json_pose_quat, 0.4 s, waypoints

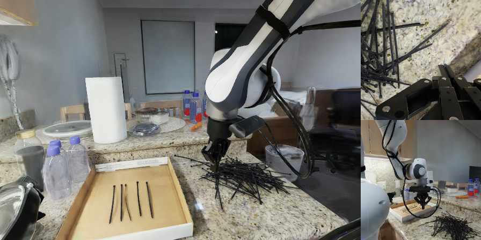R 446 95 120, 11 4 -99, -35 94 -1, 4. Camera 14 425 408, 87 -43 -24, -45 -89 -2
{"arm": {"position": [0.446, 0.095, 0.120], "rotation": [0.059, -0.178, 0.982, 0.007], "gripper": 0.004}}

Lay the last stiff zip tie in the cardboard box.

{"arm": {"position": [0.467, 0.227, 0.104], "rotation": [0.072, 0.074, 0.995, -0.003], "gripper": 0.000}}
